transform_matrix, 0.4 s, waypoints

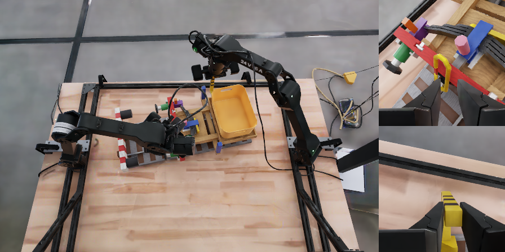R 332 -105 129, 25 5 -97, 20 -98 0, 14. L 76 60 163, 66 -15 -74, -56 -75 -35, 15. Camera -315 -10 1017, 43 1 -90, -1 -100 -1
right matrix: 0.949 0.196 0.246 0.332 0.190 -0.981 0.049 -0.105 0.251 0.001 -0.968 0.129; gripper: 0.014
left matrix: 0.503 -0.564 0.655 0.076 -0.644 -0.750 -0.151 0.060 0.577 -0.346 -0.740 0.163; gripper: 0.015

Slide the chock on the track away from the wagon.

right matrix: 0.949 0.195 0.246 0.337 0.188 -0.981 0.051 -0.104 0.251 -0.002 -0.968 0.129; gripper: 0.000
left matrix: 0.503 -0.565 0.654 0.076 -0.645 -0.749 -0.151 0.060 0.575 -0.345 -0.741 0.163; gripper: 0.014
